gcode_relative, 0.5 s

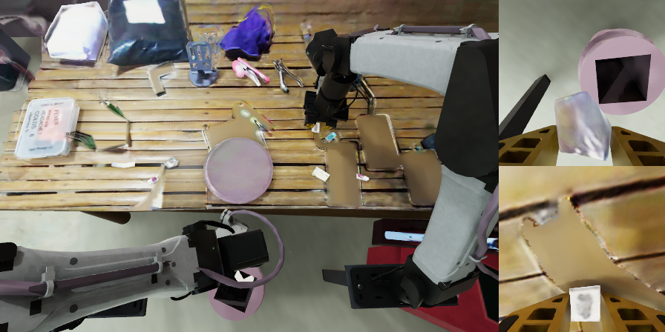R 386 -191 482, 0 0 -100, -21 -98 0, 18. L 54 72 443, -1 2 -100, -50 -86 -2, 33. Camera 49 1 1037, 37 -2 -93, -3 -100 1

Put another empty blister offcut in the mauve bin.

T1 G91 G1 X5.7 Y1.1 Z10.1 A0.1 B-0.4 C0.4 S15.3
T2 G91 G1 X-32.7 Y-16.9 Z-56.8 A-0.2 B0.0 C-6.1 S31.7
